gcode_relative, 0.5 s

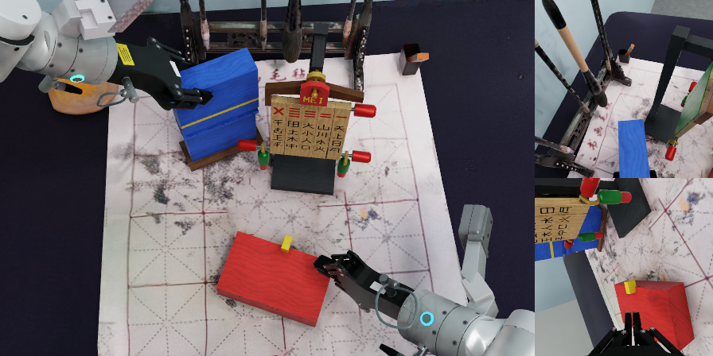R 370 -30 85, 56 60 -57, -38 -42 -82, 0. L 582 114 180, 24 -62 -75, -94 -35 -1, 35. Camera 164 52 808, 41 -3 -91, -6 -100 0

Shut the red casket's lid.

T2 G91 G1 X0.1 Y0.4 Z-5.8 A0.0 B0.0 C0.0 S0.0
